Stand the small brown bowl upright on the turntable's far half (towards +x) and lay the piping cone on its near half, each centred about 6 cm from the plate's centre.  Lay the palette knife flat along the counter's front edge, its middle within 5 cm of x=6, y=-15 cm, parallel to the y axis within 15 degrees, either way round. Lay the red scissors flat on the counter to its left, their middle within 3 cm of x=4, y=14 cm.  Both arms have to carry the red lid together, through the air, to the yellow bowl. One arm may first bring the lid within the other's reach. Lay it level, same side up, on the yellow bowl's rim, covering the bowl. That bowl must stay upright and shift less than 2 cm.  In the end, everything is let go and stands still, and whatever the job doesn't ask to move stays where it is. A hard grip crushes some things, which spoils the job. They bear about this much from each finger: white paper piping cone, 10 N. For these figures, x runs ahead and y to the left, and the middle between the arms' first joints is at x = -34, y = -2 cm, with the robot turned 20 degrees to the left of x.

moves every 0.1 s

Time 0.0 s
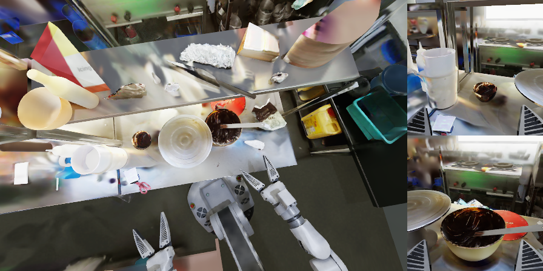C582 R557671242455539580587501549118e619616094 L440663180452531582587502550119e524616038

R506508504498497497460 L494514502499497498469
R512515508495493495460 L489528504497493497469
R508510507497495497477 L491521504498494498486
R506509508497495496500 L490520505498494498500
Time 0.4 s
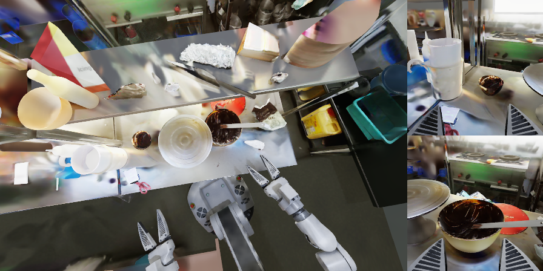C582 R561675244452545575584499554075e622623098 L437671181447535577583501556086e523623042

R511515509495493495500 L487528505497493497500
R513517511495492494500 L485533506497492496500e492532519
R507511507497495496500 L489520504498495498500e491520511
R506511507497494496500e519515525 L491520506498495498500
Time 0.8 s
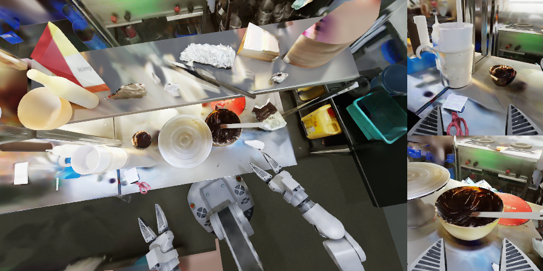C582 R566681247449553568579496562075e628631108 L432682182442541571577500563086e521633048

R511516509495493495500e525517534 L489528506497493496500
R514519511494492493500 L486533507497491496500
R508511508496494496500 L490520505499494498500
R508510508497494496500 L490521505499495497500e490517514
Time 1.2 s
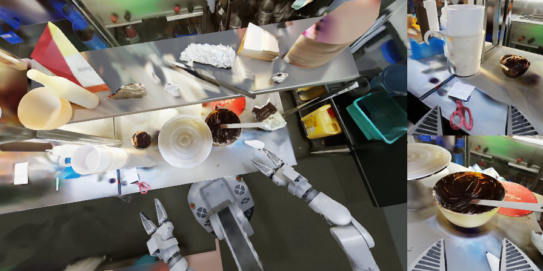C582 R570687250447561559572495569075e637637120 L428693184438546563571499571086e521641056

R512515509496493495500 L487528505497493497500e488521519
R514518511495492493500 L485532507496492497500
R509511508496495496500 L492520507498495497500
R509511509496494496500 L491520506498495497500
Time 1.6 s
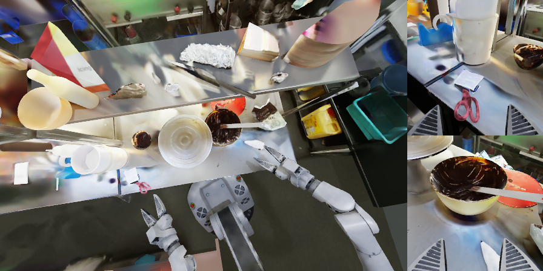C582 R575693253447568551565495576075e644638132 L424703185435551556564499577086e518649064

R513516510495493494500 L488528505497493497500e488517521
R516518512495492493500 L486533506497491497500e485519525
R519521514494490492500 L487530508497493497500
R521522517493489491500 L489526509498494497500
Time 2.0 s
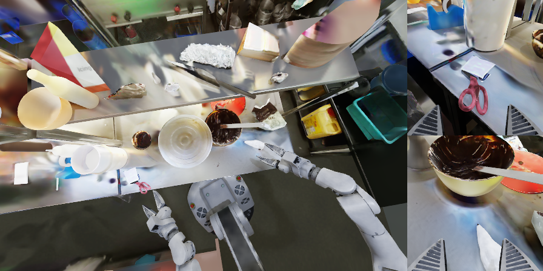C582 R582702257449577537555497583075e651636147 L419716186432557546556500583086e514655072

R515514515496492493500 L491517506499495497500
R512511513497493494500 L496507504500497499500e487505505
R511514509496493495500 L498501502e485502496
R510512510497493495500 L499499501
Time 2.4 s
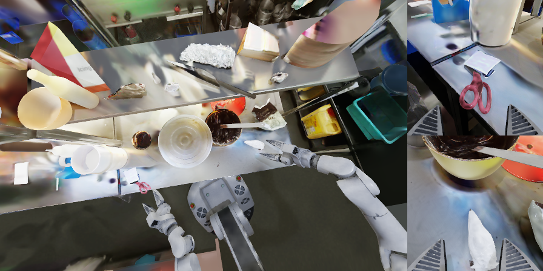C582 R588708261452583528547498588075e655632160 L417719187431558543552500585086e511657075

R508510508497494496500 L500499502
R505506506498496497500
R504504505499497498500 Le491500496
R503505504499497498500 Le489500496
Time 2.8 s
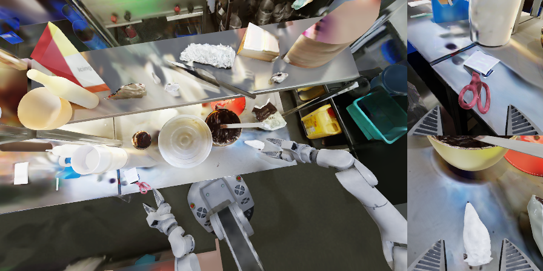C582 R590711263454586522542499591075e656630167 L418719187431558543552500585086e510657075

R503505504499498498500 L498499500
R503503504499498499500
R503503503499498499500
R502504503499498498500
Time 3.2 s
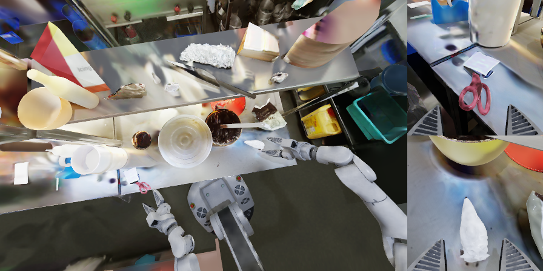C582 R592712264456587520540499592075e656629170 L417719188431558543553500585086e508657074

R502504503499498498500
R502503503
Le494500497
Le494500497
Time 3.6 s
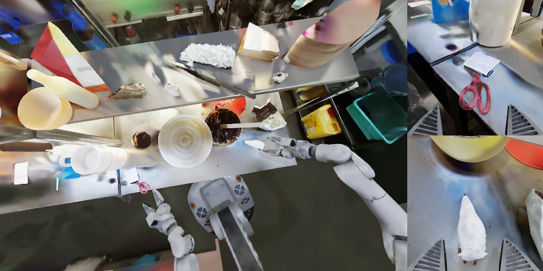C582 R592713265457588519539500592075e656629172 L417719187431558543553500585086e507657074

hold
hold
hold
hold
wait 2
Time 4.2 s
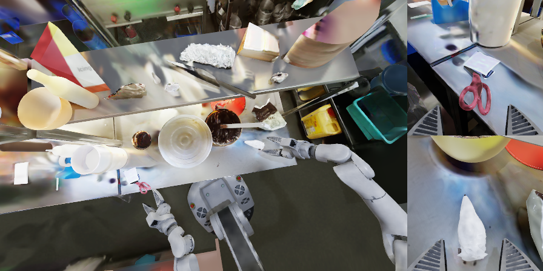C582 R592713265456588519538499592076e656629172 L417719187431558543553500585086e506657074

hold
R494511501 L491507506
R487523503 L482515512500501500500
R484524508 L476516515
R484521510 L477516516500501500500
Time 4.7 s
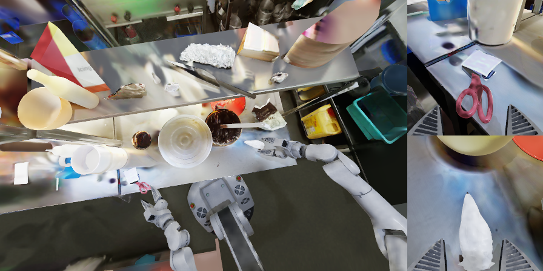C582 R588723265457589518538500592076e654632174 L411725192431558543553500584086e502660078

R487515509 L481512513
R490511508 L484509510
R492509507 L488507507
R493508506 L490506506
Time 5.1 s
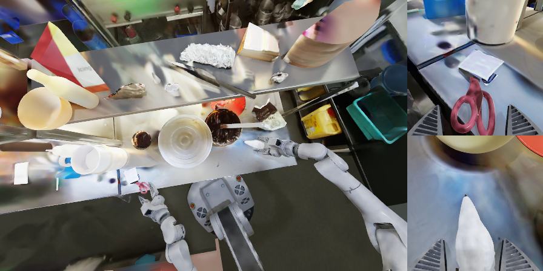C582 R584729267457588518538500592076e651634177 L406729196432559544554500584086e497661083

R495506505 L492505504
R496505504 L493503503
R498502503501500500476 L495501501500501500480
R499500502501500500476 L497500500500501500480
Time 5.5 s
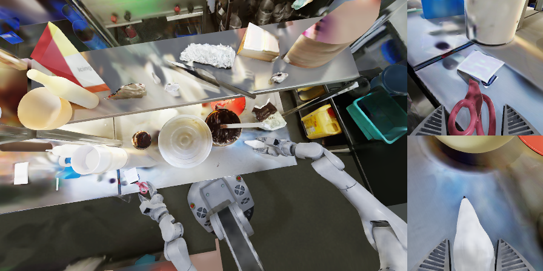C582 R583730268457588518538499592056e650635178 L404730197432558544554500584070e496662084

R500500502500500500488 L498500499500500500492
hold
hold
hold
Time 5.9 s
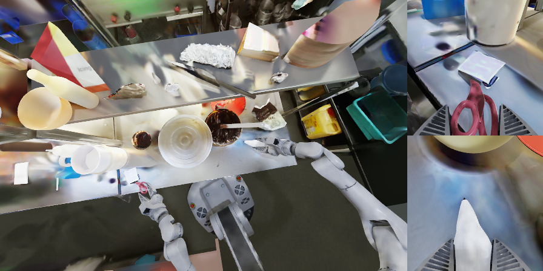C582 R583730268457588518538499593050e650635178 L404730197432558544554500584065e496662084

hold
R500500499500501500496 L500501500500500500491
R500500500 L500501500500500500491
R501500499 L500500500500500500495
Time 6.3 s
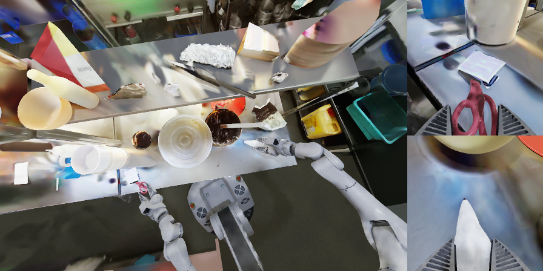C582 R583730268457588519538499592047e650636178 L404730197432558544554500584061e496662084

L500500500500500500495
hold
L500500500500500500506
R499489499 L511499493
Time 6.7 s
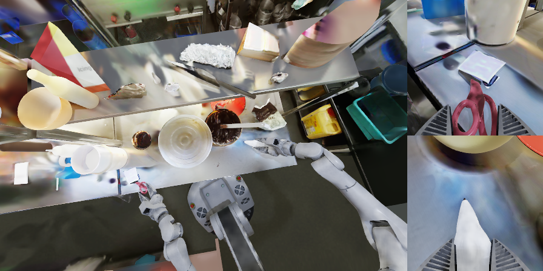C582 R583730268457588519539499592047e650635178 L404730196432558544554500584061e496661083

R498479498 L521498486
R495475495500498500500 L528497482
R492475493499497501500 L528496481500501500500
R485474492499494501500 L530493486500505500500
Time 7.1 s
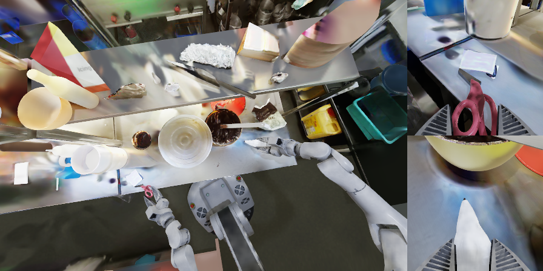C582 R580719267455588518536500593047e652632178 L414729191433558546556499583061e502659076

R480473492500493501500 L533490490499508500500
R483477494500494500500 L527491492499508501500
R484480494500494500500 L529493496499509501500
R483478496500494501500 L534492502500511501500
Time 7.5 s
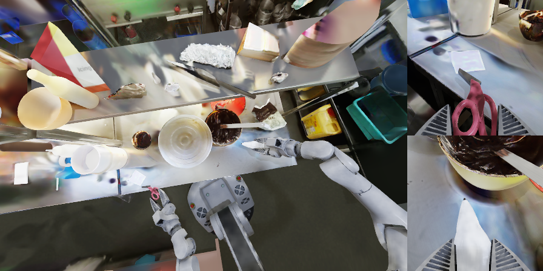C582 R573710264453587514528500596047e653629182 L426725190439558553565499576061e504654067

R481475496500493501500 L537491504500512500500
R487483498501495500500 L524494501499508500500
R487483499501496501500 L524497506499507501500
R484479497500495501500 L530498513500509501500
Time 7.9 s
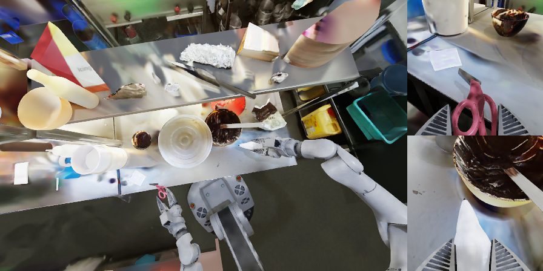C582 R567703263451587510522501598047e653627186 L438724193446558560574500567061e502651062

R481475497500493501500 L534498516500510500500
R486482499501495500500 L522498510500507500500
R485483499501496501500 L523499511500506500500
R481481497500495501500 L529499514500508501500e500501502
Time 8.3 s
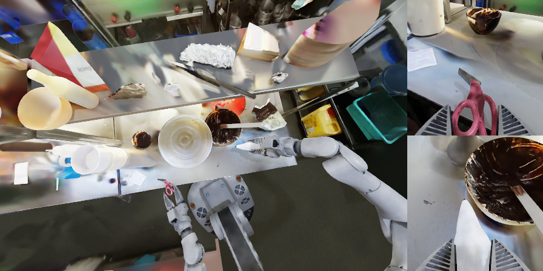C582 R561695261449586507515501599047e652624190 L449723198453558566581499559061e501651061

R478479496501494501500 L533499517500509501500
R484486498501496500500 L523501511500506500500
R481488497500496500500 L523501511499506500500
R474486497500495500500e488501520 L529500515499508501500
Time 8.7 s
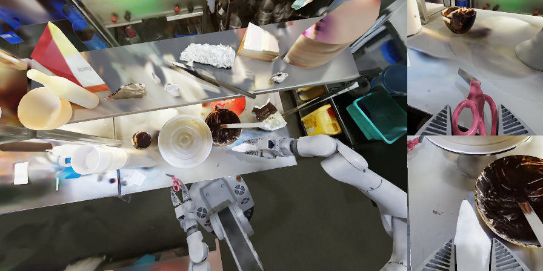C582 R553690259449586503508502600047e650622196 L460723204459559570586499551061e500651062

R470482500501494501500e485503522 L533499518500509501500
R477482505502497502500 L521499512500507500500
R475485505502497501500 L521500511500506500500
R468491499501496500500 L526500514500507501500
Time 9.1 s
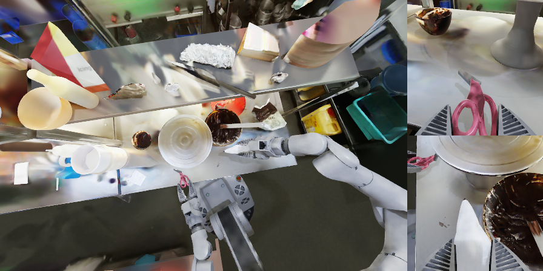C582 R542687257448585499502503600047e645623204 L470723210467558574591499542061e498653064

R463484505503496501500e478505526 L531500517500508501500
R474484508503498502500e482509517 L519500511500506501500
R471485506502498502500 L515502507500503500500
R467493501501497501500 L518504507500503500500
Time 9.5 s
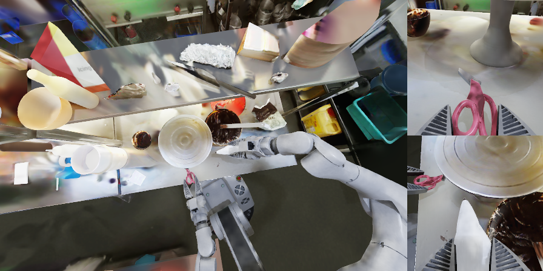C582 R531685256448585497498502600047e638625211 L479724214472559576594499535061e497654067

R460486506503497502500 L520505509
R472487507503498501500 L512502506
R472487505502498501500 L511503505500501501500
R467491501501497501500 L513504505
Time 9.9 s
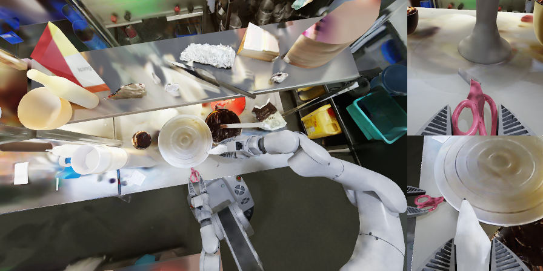C582 R519683256447585497495501600047e628628218 L485726216473559576594500533061e498656069

R461489501501496502500 L515506506
R473490503501498502500 L509503504
R473490503501498501500 L504504502
R468494500501497500500 L502506502
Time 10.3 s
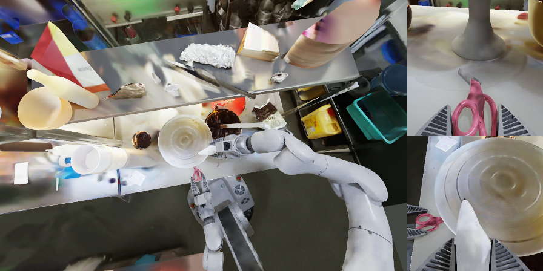C582 R508681255447585495491501600047e618629223 L489729217473559576594500533061e499657071

R461490500501497501500 L503507502
R473491502 L502504502
R473492501501498501500e480494511
R468496500501497501500e475493512
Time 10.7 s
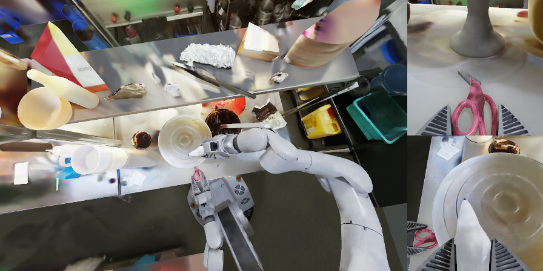C582 R496680255447584493488500599047e608629228 L489731218473559576594500533061e499657072

R465492501501497502500
R467495500501497502500
R471501500
R476502500
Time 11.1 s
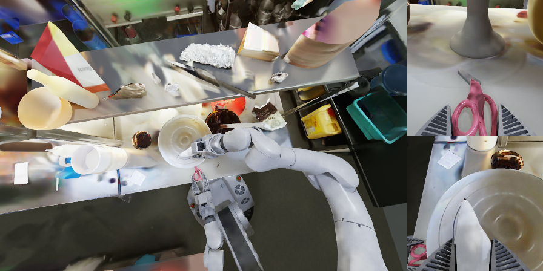C582 R484679254446584492485500599047e599629230 L489730218473559577594500533061e499657072

R482504500
R487507500
R490507500e494498502
R492506500e496496503
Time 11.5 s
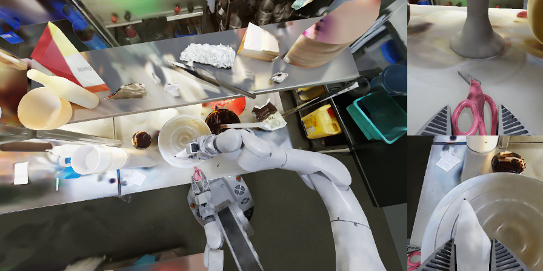C582 R480682253446584492485500599047e595629230 L489730218473558577594500533061e499657072

R494502502
R497502502
R497504500
R498506500
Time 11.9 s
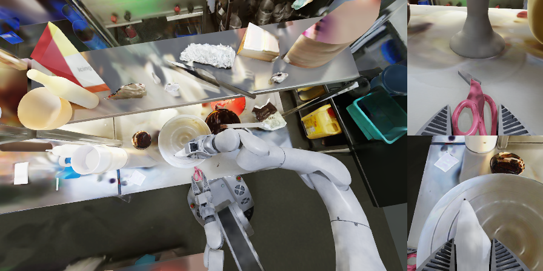C582 R479683254445583492485500599047e594629230 L489730218473558577594500533061e499657072

R498507499
R499507499
R499505500e501496502
R499503500e501496503
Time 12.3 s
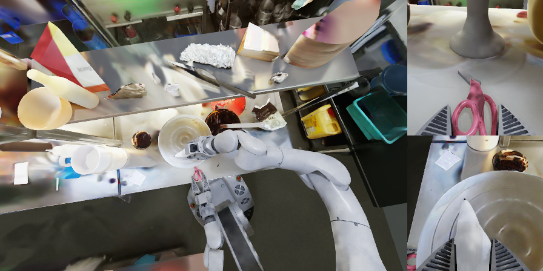C582 R478686253446583492485500599047e595629230 L489730218473558577594500533061e499657072

R500499503
R500499502
hold
hold
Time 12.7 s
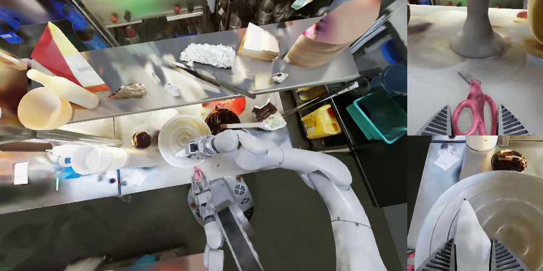C582 R478686254445583492485500599047e595629230 L489730218473558577594500533061e499657072

hold
hold
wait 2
R500500500500499500527 L500500500500500500521
R500500500500499500527 L500500500500500500521
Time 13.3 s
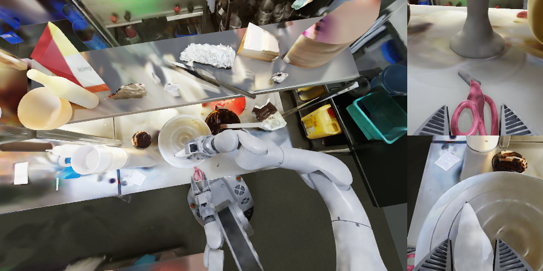C582 R478685254445583492484499599064e595629231 L489730218473558577594500533074e499657072

R500500501500500500515 L500500500500500500513
hold
hold
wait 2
R508487501 L498490488
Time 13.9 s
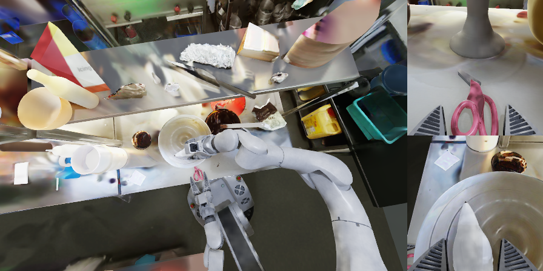C582 R479685254445583492484499599072e596628231 L489729217473558577594500533080e499656071

R515474502 L496480476
R520473504500503503468 L484479477500500499470
R522480504500506506468 L475482486500500498470
R523494500499506505484 L477486493500500499486
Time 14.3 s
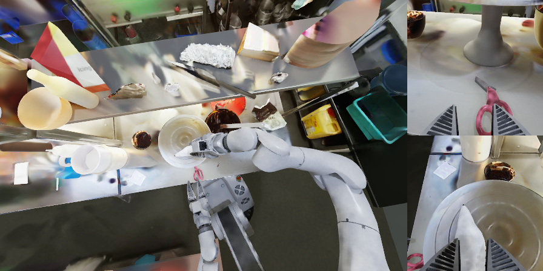C582 R485674256440580495489498599037e604627230 L482721211473558577594499534047e497652064

R522503497499507505500 L477488498500500499500
R520505498499508506500e536511480 L472489503
R521510495498508507500e540510476 L467488506501500498500
R515507499500505505500 L478490506
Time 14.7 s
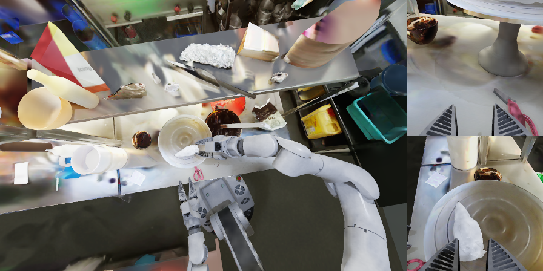C582 R492673257432573502500497600038e617632222 L470717212474558577594497534048e493652064

R515509495499505505500 L478491506
R515503497499507508500 L472490508500500498500
R519508495499508508500 L466487509
R514511492498505504500 L478490508501500499500
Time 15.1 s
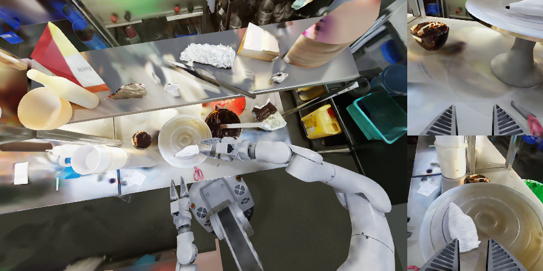C582 R498673258425566509510497599038e629635211 L459713215474558577594495535048e489654066

R514510491498505505500e525501475 L478491509502500499500
R515502497500507508500e530501468 L472492511501500498500
R518508494499507508500 L467492513501499498500
R513511491498505505500 L478494510
